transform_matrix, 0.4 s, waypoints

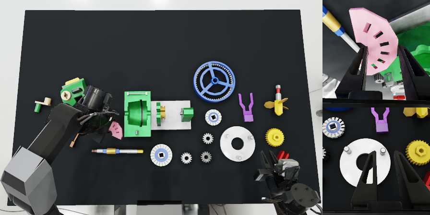R 270 -335 153, 82 -2 -58, -1 -100 1, 21. L 361 176 115, -2 -19 -98, 89 -44 7, 35. Camera 325 3 853, 14 0 -99, 0 -100 0
right matrix: 0.576 -0.015 0.817 0.270 0.002 -1.000 -0.019 -0.335 0.817 0.013 -0.576 0.153; gripper: 0.021
left matrix: 0.450 0.893 -0.015 0.361 0.875 -0.444 -0.194 0.176 -0.180 0.074 -0.981 0.115; gripper: 0.035

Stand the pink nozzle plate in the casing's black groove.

right matrix: 0.595 0.066 0.801 0.314 0.069 -0.997 0.031 -0.331 0.800 0.037 -0.598 0.159; gripper: 0.020
left matrix: 0.459 0.888 -0.029 0.336 0.816 -0.434 -0.381 0.118 -0.351 0.151 -0.924 0.146; gripper: 0.000
